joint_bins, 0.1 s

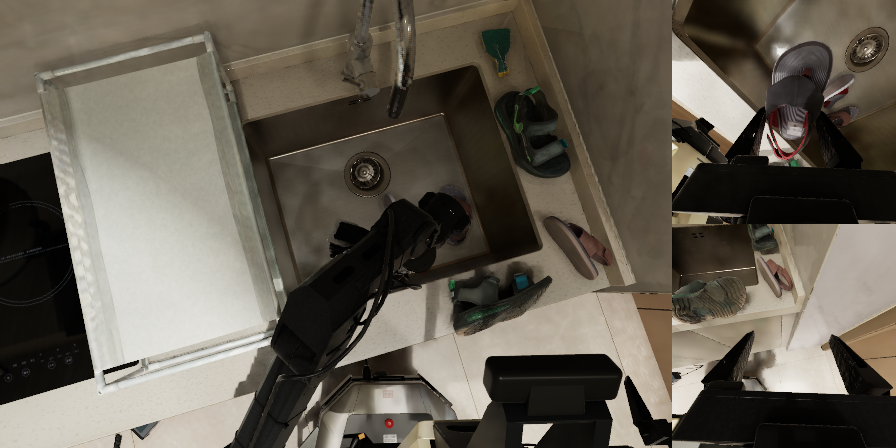R joints -1 1 1 1 1 0, 139 -330 348, 85 0 -53, 1 -100 3, 95. L joints -46 125 -122 72 29 -109, 344 99 260, 1 17 -98, 90 -43 -7, 60. Camera 295 194 1054, 14 -3 -99, -2 -100 3

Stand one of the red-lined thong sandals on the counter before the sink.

128 128 128 128 128 128 255 127 124 133 129 123 113 51
